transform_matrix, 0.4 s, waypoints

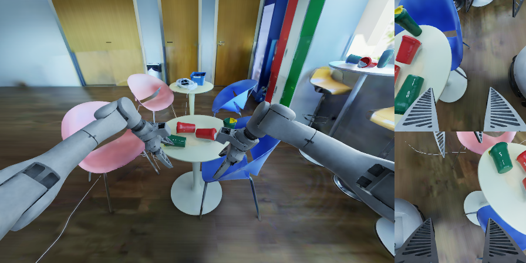R 577 -71 131, 24 38 -89, 95 -29 14, 119. L 652 157 130, 27 -42 -87, -96 -5 -27, 119. Base. Camera 48 25 662, 84 0 -54, 0 -100 0
right matrix: 0.206 0.948 0.243 0.577 0.879 -0.288 0.379 -0.071 0.430 0.135 -0.893 0.131; gripper: 0.119
left matrix: -0.067 -0.961 0.268 0.652 -0.908 -0.053 -0.416 0.157 0.414 -0.271 -0.869 0.130; gripper: 0.119
base: 0.000 0.000 0.000

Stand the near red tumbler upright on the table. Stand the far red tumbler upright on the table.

right matrix: 0.206 0.948 0.243 0.577 0.879 -0.288 0.380 -0.071 0.430 0.135 -0.893 0.131
left matrix: -0.067 -0.961 0.269 0.652 -0.907 -0.054 -0.417 0.157 0.416 -0.272 -0.868 0.130
base: 0.020 0.000 0.000
